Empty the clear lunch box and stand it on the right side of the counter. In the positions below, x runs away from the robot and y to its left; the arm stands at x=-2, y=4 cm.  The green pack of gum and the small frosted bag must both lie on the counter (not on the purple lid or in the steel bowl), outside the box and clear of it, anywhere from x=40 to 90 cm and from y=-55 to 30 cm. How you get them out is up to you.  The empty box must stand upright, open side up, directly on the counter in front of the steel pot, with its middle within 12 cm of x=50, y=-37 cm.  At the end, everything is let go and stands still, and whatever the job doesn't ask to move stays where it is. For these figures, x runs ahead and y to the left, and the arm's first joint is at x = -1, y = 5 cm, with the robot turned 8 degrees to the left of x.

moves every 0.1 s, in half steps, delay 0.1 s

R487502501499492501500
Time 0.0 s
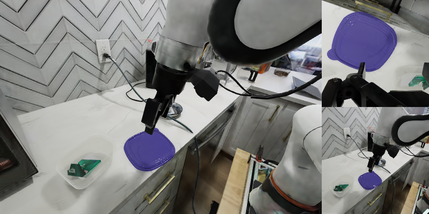C532 R502563326482598500459493409087e628476294

R474504501497484503500
R450508504495468507493
R427508506491458511493
R410508505488450513490
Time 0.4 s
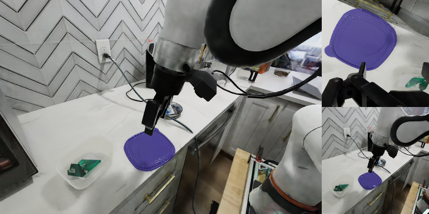C532 R500564326481598499467493406082e626475296

R403510506488448513500
R401510506488446513492
R401510506488446513500
R401508506488444513493
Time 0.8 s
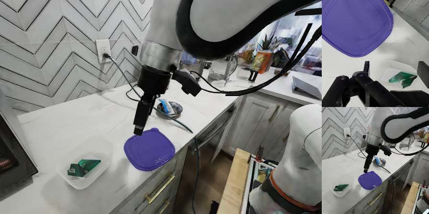C532 R490566327477597489493487401073e617473303

R399508507488444513495
R399506507489446515492
R401506506488446513500
R403506506488444513493
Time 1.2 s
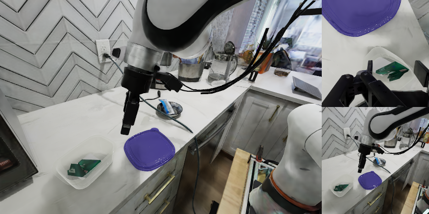C532 R478568328476594478521483404064e604472309

R406506506487444512500
R406504506488444511492
R406504506488444511500
R403504506488442513492
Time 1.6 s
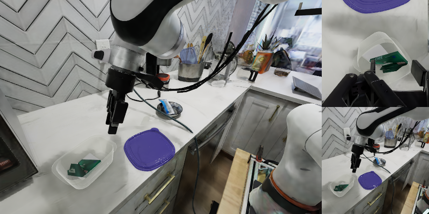C532 R467569328478592467547480414056e591474314

R406504506488446513495
R425502506490458509500
R434500508491464508500
R443498508491468508500
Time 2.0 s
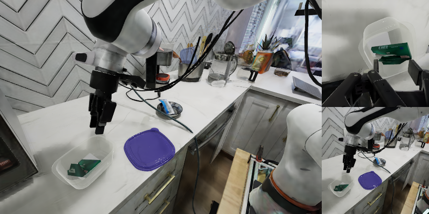C532 R457572328482589459567480428050e577478317

R447494510491472508500
R453492510493476507500
R459492508493480507500
R463492506494482505493
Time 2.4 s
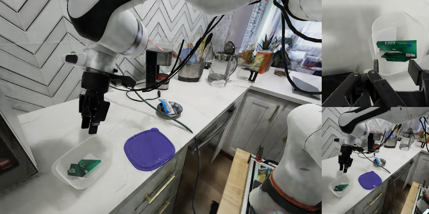C532 R451573329486588455576481438050e570482320

R466490504493482504493
R467490502493484504495
R467490505491484505500
R471492504493488504500
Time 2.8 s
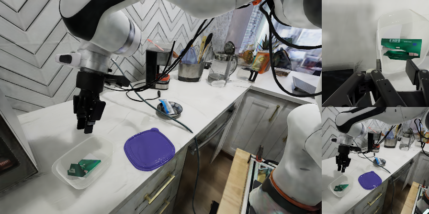C532 R448573329488588453581481444043e565485321

R479490503493492504500
R483490502494494503500
R486488499494496503500
R489486499496496504500
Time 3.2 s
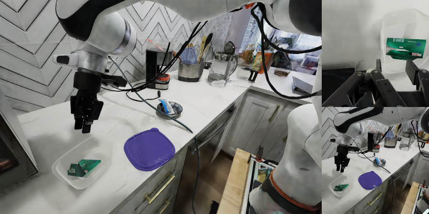C532 R446574330489587452582481447043e563487322

R492486500496496504500
R493488501494496503500
R496494501
R496498501
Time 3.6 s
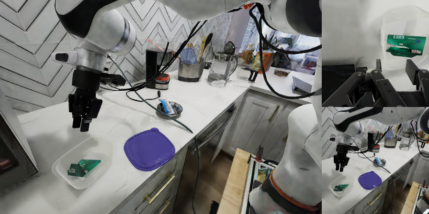C532 R445572330489586450583481448043e562487323

hold
R499502496
hold
hold
